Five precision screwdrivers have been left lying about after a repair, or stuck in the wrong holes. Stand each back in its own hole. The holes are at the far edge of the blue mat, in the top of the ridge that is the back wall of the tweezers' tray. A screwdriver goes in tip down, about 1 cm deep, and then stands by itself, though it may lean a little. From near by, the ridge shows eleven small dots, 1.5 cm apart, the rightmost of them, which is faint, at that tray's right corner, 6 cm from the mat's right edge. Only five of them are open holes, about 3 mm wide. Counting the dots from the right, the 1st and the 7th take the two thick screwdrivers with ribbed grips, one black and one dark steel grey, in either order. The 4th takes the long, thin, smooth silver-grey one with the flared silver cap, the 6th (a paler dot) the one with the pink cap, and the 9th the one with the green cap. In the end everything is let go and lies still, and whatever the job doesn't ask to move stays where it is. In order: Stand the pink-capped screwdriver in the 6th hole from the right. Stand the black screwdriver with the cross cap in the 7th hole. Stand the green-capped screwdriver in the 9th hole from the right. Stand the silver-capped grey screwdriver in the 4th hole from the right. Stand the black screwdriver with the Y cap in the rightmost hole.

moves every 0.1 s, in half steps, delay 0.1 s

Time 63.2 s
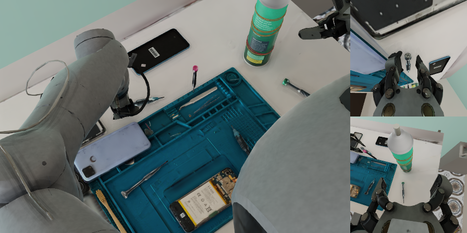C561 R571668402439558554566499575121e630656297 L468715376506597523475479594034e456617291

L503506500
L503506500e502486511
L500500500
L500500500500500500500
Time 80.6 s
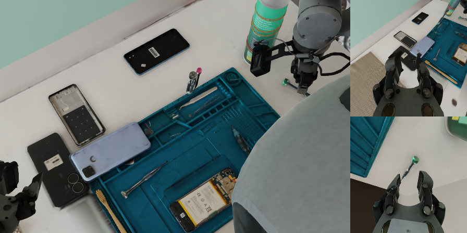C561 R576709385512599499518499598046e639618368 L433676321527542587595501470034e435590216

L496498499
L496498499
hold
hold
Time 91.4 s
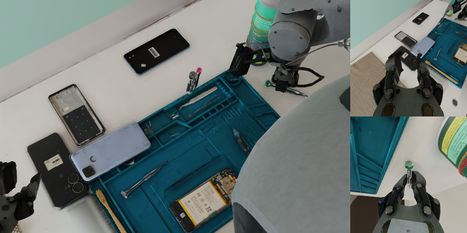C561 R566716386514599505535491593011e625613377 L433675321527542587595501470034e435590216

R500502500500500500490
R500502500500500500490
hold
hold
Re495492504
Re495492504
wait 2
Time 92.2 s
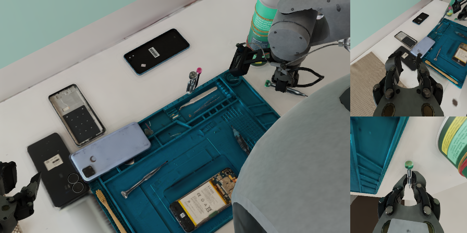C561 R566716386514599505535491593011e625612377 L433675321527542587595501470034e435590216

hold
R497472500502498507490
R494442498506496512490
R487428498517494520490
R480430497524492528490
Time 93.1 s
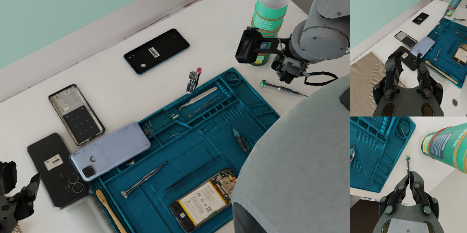C561 R558695385486593533534473590000e638605373 L433675321527542587595501470034e435590216

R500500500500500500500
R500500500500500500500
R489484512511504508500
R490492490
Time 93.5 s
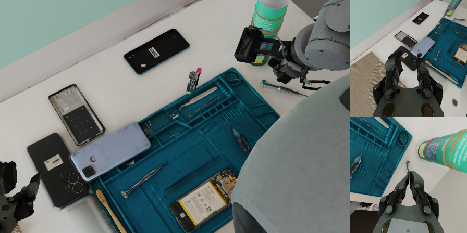C561 R555693384482591538536470589000e639605372 L433675321527542587595501470034e435590216

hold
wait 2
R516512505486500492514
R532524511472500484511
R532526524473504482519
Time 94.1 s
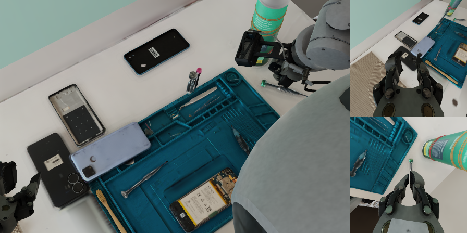C561 R559696383487595527533479592011e639605372 L433675321527542587595501470034e435590216

R528530523473504482512
R512518514484502491507
R506518515488502493513
R508524506480500490512
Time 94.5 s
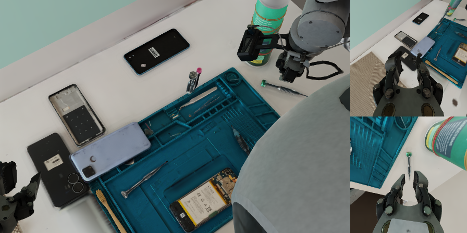C561 R563701385496599512533490594026e636606374 L433675321527542587595501470034e435590216

R507526510481502488507
R500514507492500494500
R498510503497500498500
R500514500497500498500
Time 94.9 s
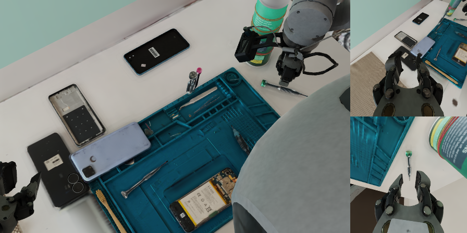C561 R564705386502600504533496594033e633607375 L433675321527542587595501470034e435590216

R502514501495500496500
R500512500
R500512500496500499500
R501512498
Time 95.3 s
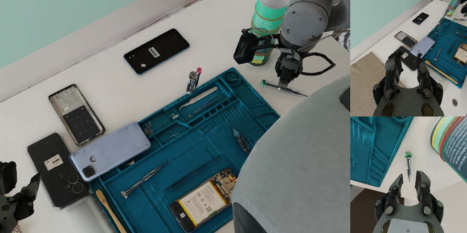C561 R565707386503600501533498594033e631608376 L433675321527542587595501470034e435590216

R500512500497500498500
R500510497
R500504497
hold
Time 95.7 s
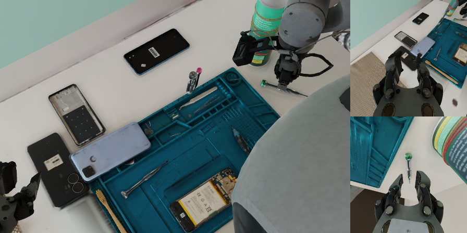C561 R565709386504600500534499594033e630609376 L433675321527542587595501470034e435590216

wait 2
R500506500
R500510500500498500500
R501512498
R501512498500498500500
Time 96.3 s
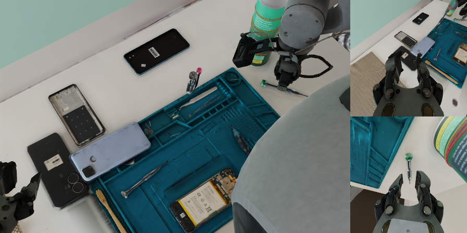C561 R565711386504600500533499594033e630609376 L433675321527542587595501470034e435590216

R500512500
R500510500500498500500
R500510500
R502510501
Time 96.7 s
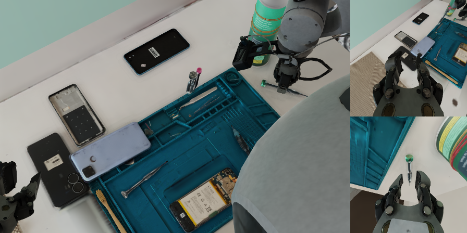C561 R565713386504600499532499595033e629610376 L433675321527542587595501470034e435590216

R502512501
R500512500
R500510500
R499506502
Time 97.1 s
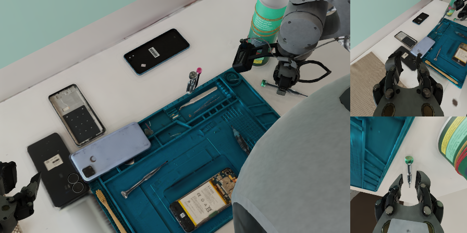C561 R565715386504600499532499595033e629611376 L433675321527542587595501470034e435590216

R499506502
R500506500
R500504500
R500504500
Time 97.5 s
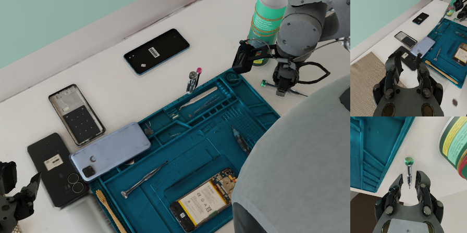C561 R565716386504600499532499595033e628611376 L433675321527542587595501470034e435590216

R499504502
R499506502
R500500500
hold
R500498500
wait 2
R500500500500500500467
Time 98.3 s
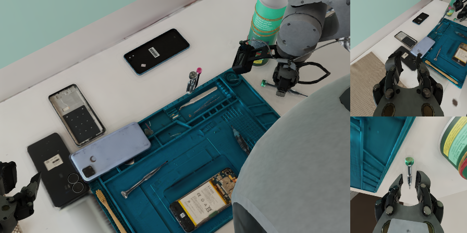C561 R565716386504600499532499595033e628611376 L433675321527542587595501470034e435590216

R500500500500500500467
R500502500500500500480
R500502500500500500490
R500502500500500500490
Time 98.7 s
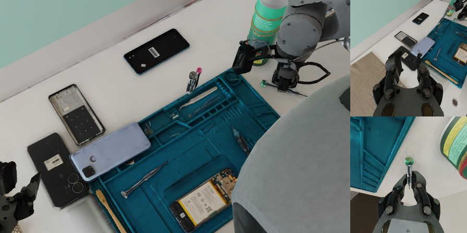C561 R565716386504600499532499595011e628611376 L433675321527542587595501470034e435590216

R502500501500500500490
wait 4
R500498500
hold
R500496500
R500494500
R497494500
R497496500
hold
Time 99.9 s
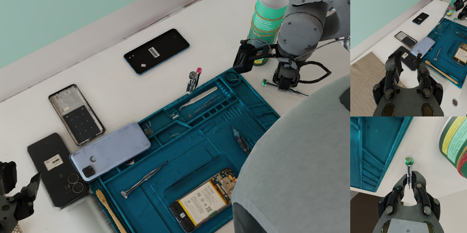C561 R566715386504600499532499595011e629611376 L433675321527542587595501470034e435590216

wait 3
R497494498
R497488498502500501490
R497480500504500505490
R498476503504500505490
R498470503505500506490
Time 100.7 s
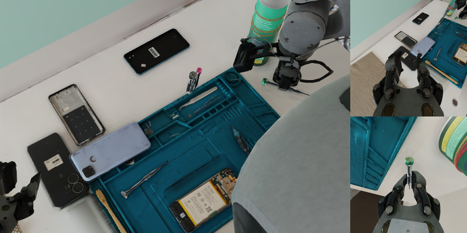C561 R565712385502600500531499595011e631609375 L433675321527542587595501470034e435590216

R496464502507498508490
R493462500512498511490
R488462499516498515490
R486460495518496516490
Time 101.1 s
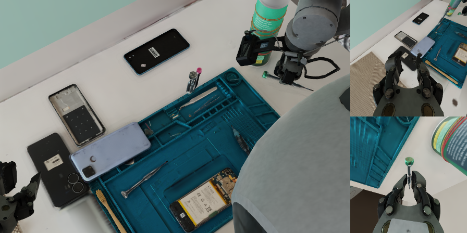C561 R563705385494599508530494595011e636606373 L433675321527542587595501470034e435590216

R485460494521498516490
R480460490522498517490
R476462485522498517490
R473466480522500517490
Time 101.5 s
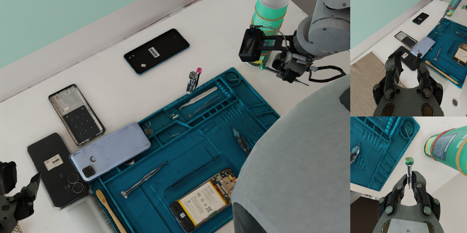C561 R558696385482595525530481593011e641605371 L433675321527542587595501470034e435590216

R468470476522500517490
R463474472520502520490
R460476470518502523490
R457480468516500525490e499526494
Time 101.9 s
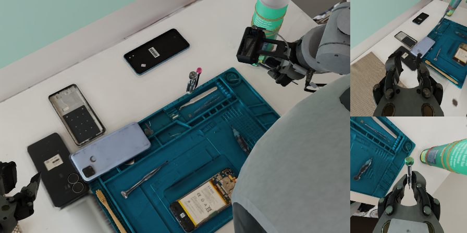C561 R551689382469586541536470588011e642606370 L433675321527542587595501470034e435590216

R455482466515500526490e495534494
R451486466512502531490
R448488466510500533490
R447492470512500531490
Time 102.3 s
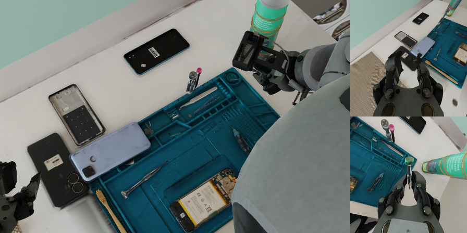C561 R540684377451571551544469584011e641613369 L433675321527542587595501470034e435590216

R447498470509500532490
R445506476509500532490e491568476
R444508485509500532490e493578462
R444514488506500532490
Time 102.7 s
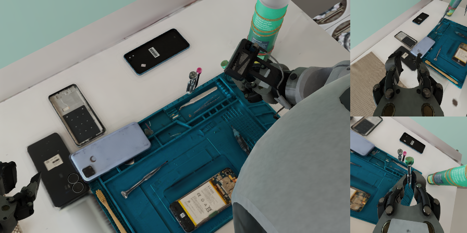C561 R527682374436552556551474582011e637623366 L433675321527542587595501470034e435590216

R443512492508500533490
R444510498508500533490
R442510501508500533490e484572448
R442510507509500532490e481574438
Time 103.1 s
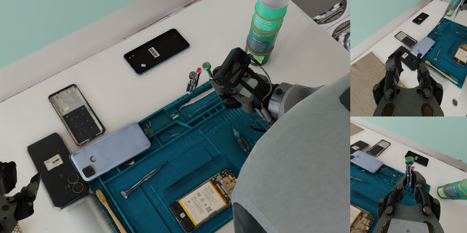C561 R514682373424529558555481581011e634635359 L433675321527542587595501470034e435590216

R448514509506502532490
R471512506504502518490
R474514508502502514490
R467506510506500519490
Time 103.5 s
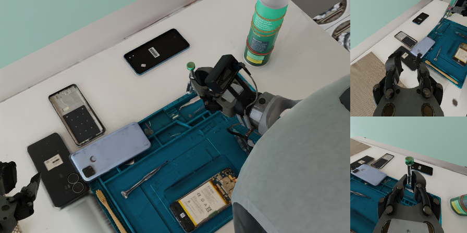C561 R505683375420512559558488581011e630646350 L433675321527542587595501470034e435590216

R469510512504500518490e476538459
R482510507502500511490e488528463
R492516507
R492518504
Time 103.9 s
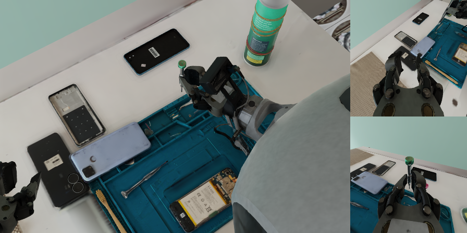C561 R501685377419504559559491581011e626651345 L433675321527542587595501470034e435590216

R490514503500500503490
R492510504
R494512505
R495512504
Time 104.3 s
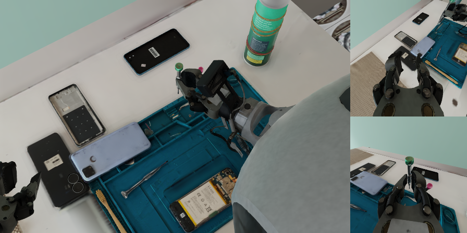C561 R499687377419503559558492581011e624652344 L433675321527542587595501470034e435590216

R495510504502500501490e493512482
R495508504e493512482
R499510504
R500504500
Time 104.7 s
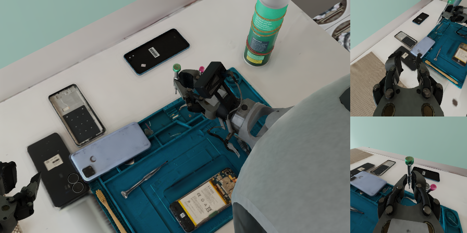C561 R498689378419502559558492581011e623654342 L433675321527542587595501470034e435590216

hold
hold
R502504497500502500507
R505508496
R505510496
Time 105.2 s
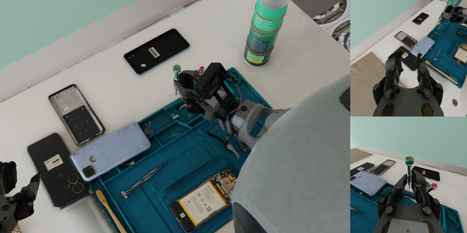C561 R498689377419502559559492580011e623654341 L433675321527542587595501470034e435590216

R505512496
R502512497500500497500
R502510497
R502510497
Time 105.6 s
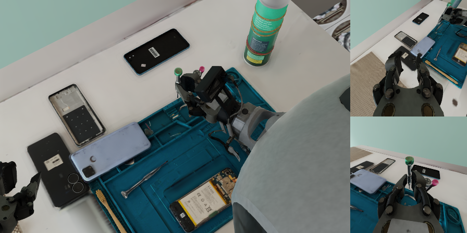C561 R499691377420503559559492580011e623654341 L433675321527542587595501470034e435590216

R501512498
R500512497
R500508497
R500504497
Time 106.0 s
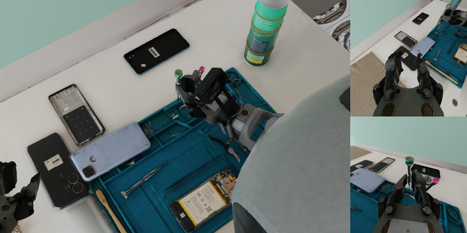C561 R499692377420503559559491580011e622655340 L433675321527542587595501470034e435590216

R500504497
R500504497
R501502498
R501502498
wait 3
R501502498
R501504498
R500506500
R500506500
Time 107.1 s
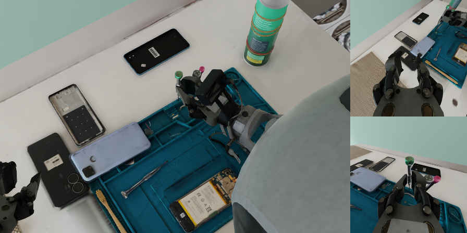C561 R500693377420503559559491580011e622655340 L433675321527542587595501470034e435590216

R500504500
R500504500
R499506502
R499508502
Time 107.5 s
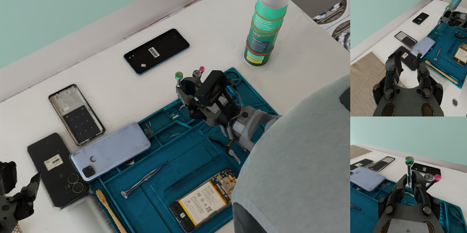C561 R499694377419503559559491580011e622655340 L433675321527542587595501470034e435590216

R499508502
R499508502
R500508503
R500508503
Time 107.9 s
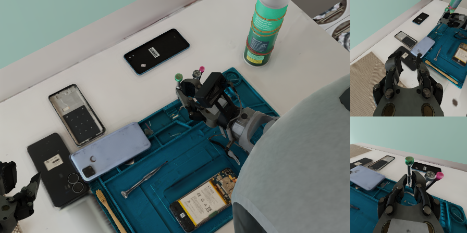C561 R499696377419503559559491581011e621655340 L433675321527542587595501470034e435590216

R500506503
R500508503
R502508501
R502508501
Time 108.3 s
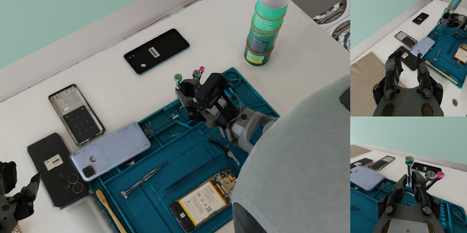C561 R499696377419502559559491581011e621656339 L433675321527542587595501470034e435590216

R502508501
R502508501
R502508501
R502508501
R502508501
R503508502
R502504501500500497514
R500500500500500497506
R501496498
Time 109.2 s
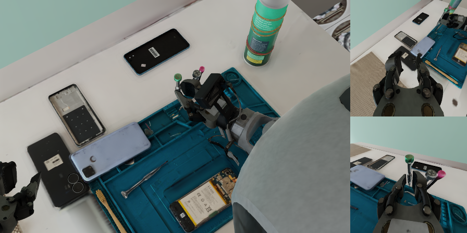C561 R499697377419504559559491581020e621656339 L433675321527542587595501470034e435590216

R500492497
R509494492
R517494488
R525494474496496495500
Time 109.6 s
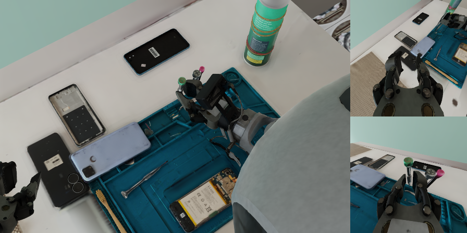C561 R501697375419504559559491581017e624654340 L433675321527542587595501470034e435590216

R529490464493492492500
R520490460489482484505
R510494463487478478505
R500484467488476479507e529466534
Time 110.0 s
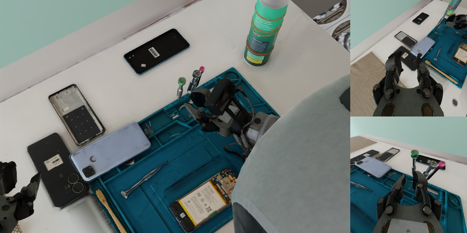C561 R505697367415519549549492587021e630650343 L433675321527542587595501470034e435590216

R492486464490476477505
R487486470490478477507
R483486470490476477505
R480486473491476476507
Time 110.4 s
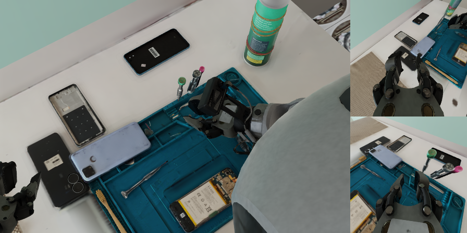C561 R504697359414540531531494595029e632644350 L433675321527542587595501470034e435590216

R478488473494476475505
R475486474495478476500
R473486472496478475500
R469486472496476475500
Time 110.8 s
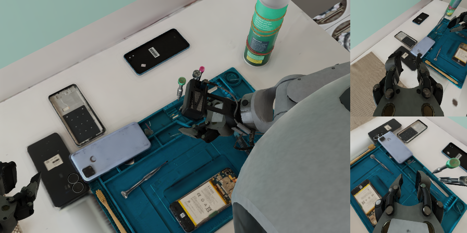C561 R501698352421560514513495599034e627642357 L433675321527542587595501470034e435590216

R468486473496476475500
R468488476499478474500
R467490478501478476500e431508516
R465490474501476476500e424508511
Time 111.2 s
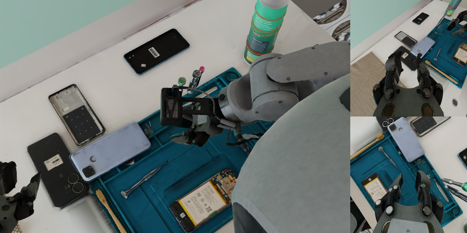C561 R497698346435576499494496600034e614642362 L433675321527542587595501470034e435590216

R464488475502478474500
R464488478504478475500
R464492475505478476500
R466496475506478475500
